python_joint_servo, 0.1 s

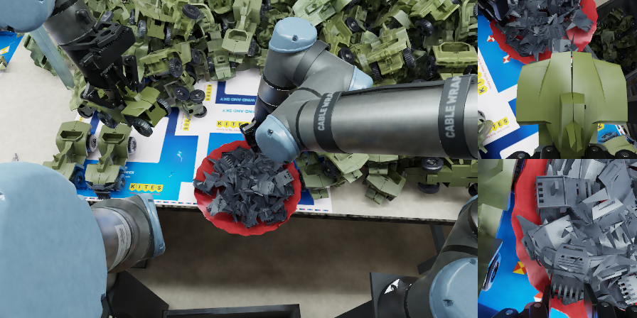R joints -33 -99 -123 -44 98 201, 343 -6 65, -8 13 -99, -58 80 15, 35. L joints -67 -65 -123 -97 76 -222, 299 266 219, -14 -32 -94, -92 39 0, 19. Camera -118 -10 731, 53 7 -85, 12 -99 -1
right.servo_j([-0.583, -1.732, -2.141, -0.773, 1.710, 3.505])
right.gripper.move(0.035)
left.servo_j([-1.161, -1.141, -2.142, -1.687, 1.335, -3.875])
left.gripper.move(0.019)

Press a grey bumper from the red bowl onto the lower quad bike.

right.gripper.move(0.000)
left.gripper.move(0.000)
